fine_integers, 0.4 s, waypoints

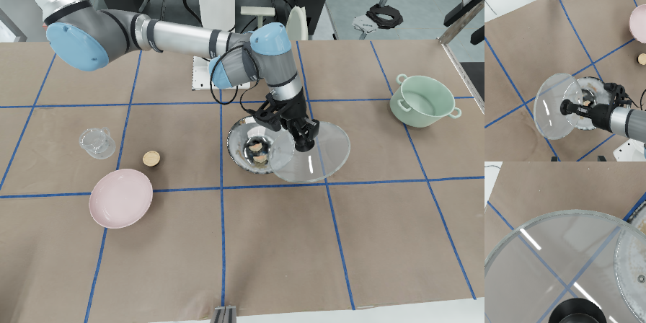R 534 244 231, 30 42 -86, -69 -52 -50, 45. L 607 324 636, -12 -20 -97, -49 -84 24, 40. Camera 857 24 807, -41 6 -91, 6 100 3
53398,24414,23120,-23556,11091,-1301,4521,60688,32432,63572,28105,-7562,-998,3982

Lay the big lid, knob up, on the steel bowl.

46635,16521,19395,-26945,15235,-183,493,60698,32429,63575,28108,-7554,-988,4029
